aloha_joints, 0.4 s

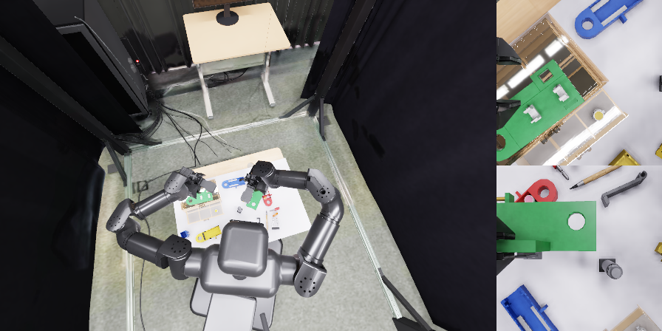R joints -113 -21 126 -108 -19 4 59, 386 -33 187, -2 -1 -100, 34 94 -1, 12. L joints -49 73 -61 -131 -9 34 -88, 359 275 180, -3 -8 -100, -94 35 0, 38. Camera 66 -6 1294, 38 2 -92, 8 -100 2
[-0.862, 1.283, -1.062, -2.285, -0.156, 0.601, -1.530, 0.36, -1.971, -0.373, 2.201, -1.885, -0.337, 0.063, 1.023, 0.11]

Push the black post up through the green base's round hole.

[-0.862, 1.283, -1.062, -2.285, -0.156, 0.602, -1.530, 0.37, -1.939, -0.316, 2.113, -1.821, -0.351, 0.093, 1.077, 0.00]
